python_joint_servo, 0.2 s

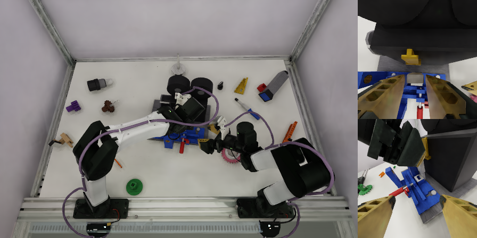R joints 21 87 15 49 -36 1, 269 -92 88, 47 82 -32, 80 -55 -25, 79. L joints -52 106 79 -34 -27 -38, 334 0 115, 62 -5 -78, -12 -99 -3, 38. Camera -159 -4 966, 49 2 -87, 0 -100 -2
right.servo_j([0.373, 1.511, 0.257, 0.862, -0.628, 0.019])
right.gripper.move(0.079)
left.servo_j([-0.914, 1.858, 1.375, -0.591, -0.475, -0.658])
left.gripper.move(0.038)

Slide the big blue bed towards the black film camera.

right.gripper.move(0.080)
left.servo_j([-0.944, 1.811, 1.404, -0.665, -0.492, -0.679])
left.gripper.move(0.039)
